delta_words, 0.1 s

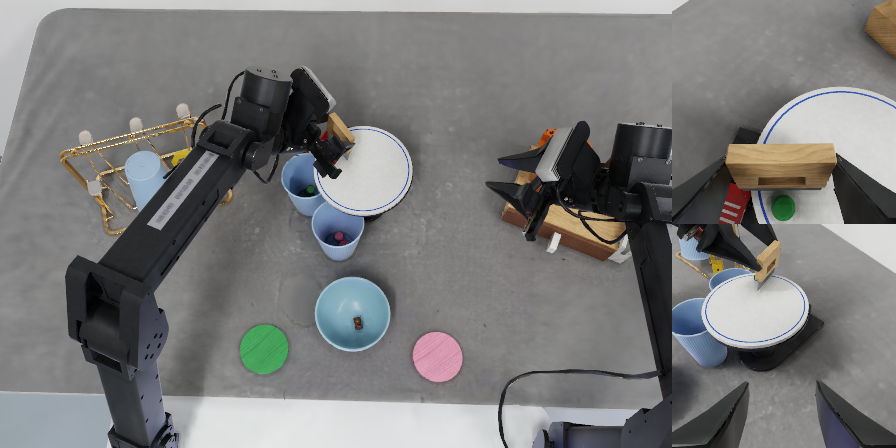R 214 747 372, -75 50 44, 51 1 86, 39. L -18 801 475, 63 65 42, 56 -1 -83, 58. Camera 976, -2 93 37, 100 2 0

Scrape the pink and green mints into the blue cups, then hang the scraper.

R tipaway 0 open 1 L left 9 near 5 tipaway 1 close 41
